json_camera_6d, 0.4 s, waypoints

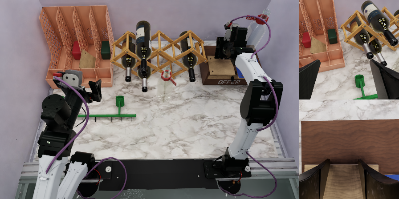R 362 -236 1040, 1 -38 92, 100 1 0, 46. L -220 -71 728, 18 -86 48, 98 17 -8, 82. Camera 941, 0 -49 -87
{"right": {"position": [0.362, -0.236, 1.040], "rotation": [0.013, -0.924, -0.382, 1.000, 0.015, -0.002], "gripper": 0.046}, "left": {"position": [-0.220, -0.071, 0.728], "rotation": [0.009, -0.484, -0.875, 0.983, 0.165, -0.082], "gripper": 0.082}}

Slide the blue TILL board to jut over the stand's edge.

{"right": {"position": [0.358, -0.184, 1.046], "rotation": [0.015, -0.963, -0.269, 1.000, 0.014, 0.005], "gripper": 0.045}, "left": {"position": [-0.221, -0.071, 0.728], "rotation": [0.009, -0.484, -0.875, 0.983, 0.165, -0.082], "gripper": 0.082}}
